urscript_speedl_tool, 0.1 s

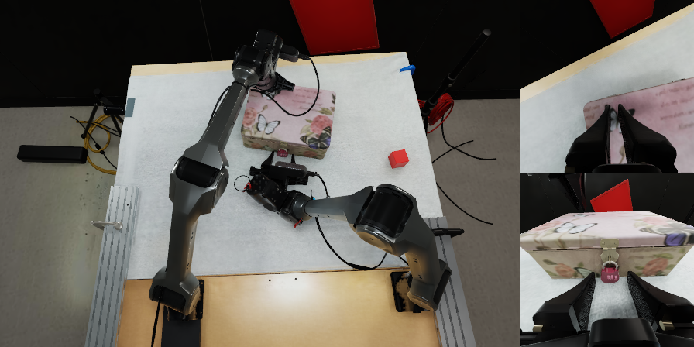R 48 924 401, 18 32 93, 98 -1 -19, 50. L 11 843 590, 15 90 41, 94 0 -35, 11. Camera 950, -1 93 36, 100 2 0

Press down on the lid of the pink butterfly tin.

speedl(in_tool([0.002, 0.000, 0.025, 0.00, 0.00, 0.00]), a=5) # right
rq_move(129) # right
speedl(in_tool([-0.007, 0.001, 0.014, 0.00, 0.00, 0.00]), a=5) # left
rq_move(231) # left
